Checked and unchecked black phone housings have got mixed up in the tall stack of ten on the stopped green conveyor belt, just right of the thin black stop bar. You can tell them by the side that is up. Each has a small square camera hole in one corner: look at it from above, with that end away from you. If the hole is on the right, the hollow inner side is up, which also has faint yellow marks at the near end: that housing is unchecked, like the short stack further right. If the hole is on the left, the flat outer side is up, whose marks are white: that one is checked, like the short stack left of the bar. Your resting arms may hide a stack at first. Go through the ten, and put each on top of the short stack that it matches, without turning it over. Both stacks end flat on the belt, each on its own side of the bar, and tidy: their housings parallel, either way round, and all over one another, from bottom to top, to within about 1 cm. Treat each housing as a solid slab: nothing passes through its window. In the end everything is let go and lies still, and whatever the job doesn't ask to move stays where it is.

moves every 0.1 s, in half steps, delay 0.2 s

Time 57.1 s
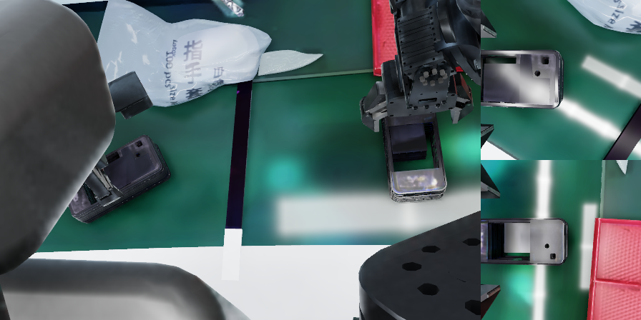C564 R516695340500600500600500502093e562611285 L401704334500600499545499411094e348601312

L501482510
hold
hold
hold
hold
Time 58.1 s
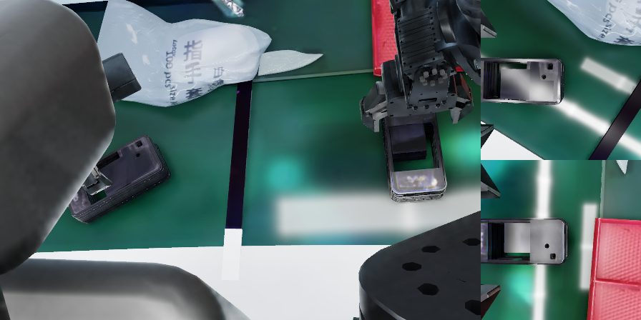C564 R516695340500600500600500502093e562611285 L401695335500600500545500410094e346597312

hold
hold
hold
hold
hold
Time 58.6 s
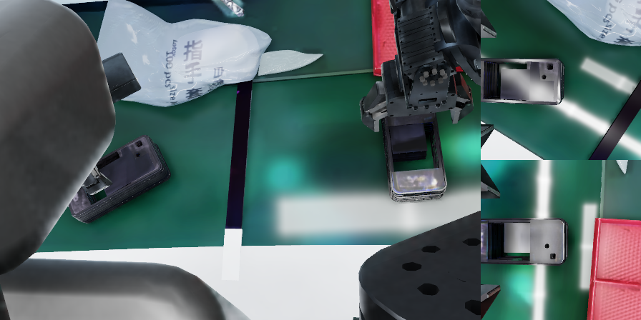C564 R516695340500600500600500502093e562611285 L401695335500600500545500411094e346597312

done
